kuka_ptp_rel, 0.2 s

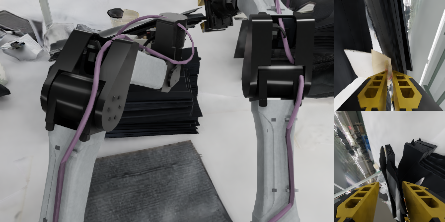R joints -6 132 127 -33 -24 82, 626 -172 305, 76 33 -56, -58 -6 -81, 46. L joints -29 122 84 25 -31 -96, 566 -46 277, 98 5 -19, 19 -1 98, 8. Camera -257 32 742, 76 -9 -65, -12 -99 1

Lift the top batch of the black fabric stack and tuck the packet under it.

R: PTP_REL {A1 0.15, A2 -0.37, A3 -0.85, A4 0.92, A5 0.44, A6 -0.01}
R: GRIP(4.4)
L: PTP_REL {A1 0.06, A2 0.33, A3 0.40, A4 -0.09, A5 0.08, A6 0.02}
L: GRIP(0.0)
